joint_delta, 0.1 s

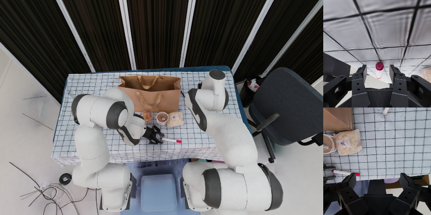R joints -4 -29 2 -151 1 122 -47, 374 -264 280, 0 0 -100, -3 -100 0, 81. L joints -3 23 -18 -151 -94 135 -54, 287 -24 22, -14 -78 -61, 99 -17 -1, 42. Camera -128 -19 1227, 48 -1 -88, 0 -100 0

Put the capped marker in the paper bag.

R500500500500500500500501 L499503495505493507505500
